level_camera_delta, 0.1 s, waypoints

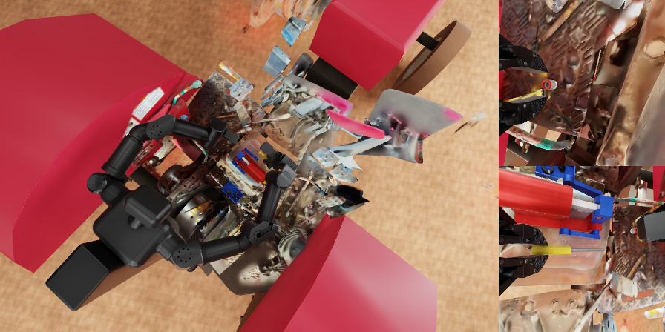R 100 1417 258, -28 93 25, 64 -1 77, 16. L -215 1510 424, -24 96 12, -46 0 -89, 43. Camera 1586, 0 99 15, 100 0 0

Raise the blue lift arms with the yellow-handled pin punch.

R496504503500501501484 L498512497500497499499
